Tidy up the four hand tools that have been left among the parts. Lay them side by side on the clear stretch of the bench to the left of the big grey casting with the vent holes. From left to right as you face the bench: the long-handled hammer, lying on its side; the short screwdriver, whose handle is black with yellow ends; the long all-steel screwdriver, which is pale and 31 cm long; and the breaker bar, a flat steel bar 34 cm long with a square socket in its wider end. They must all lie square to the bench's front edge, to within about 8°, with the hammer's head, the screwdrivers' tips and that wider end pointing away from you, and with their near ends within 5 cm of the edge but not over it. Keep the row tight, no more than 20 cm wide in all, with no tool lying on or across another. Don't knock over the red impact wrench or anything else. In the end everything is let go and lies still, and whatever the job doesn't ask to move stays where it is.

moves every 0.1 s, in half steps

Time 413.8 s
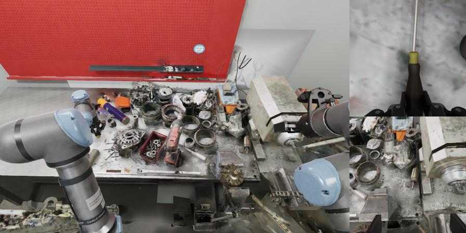C547 R602635357503586551600499496087 L383737427499600500594500533025

L500526500
L500520500
L500516498
L500512498498500500514
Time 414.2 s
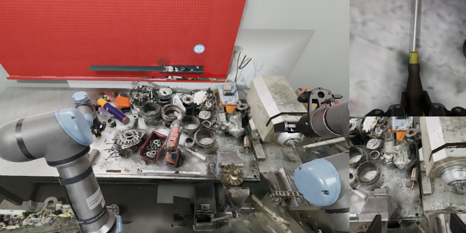C547 R602635357503586551600499496087 L383739428499600500594500533025

L502508498498500500509
L500506498498500500509
L500506500500500500509
L500504500
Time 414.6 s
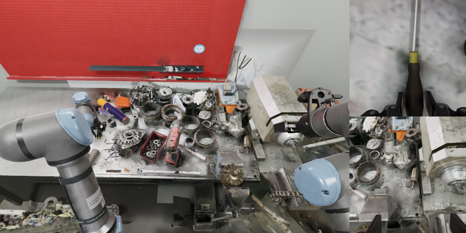C547 R602635357503586551600499496087 L383740427499600500594501533034

L500504500
L500504500
L500504500
hold
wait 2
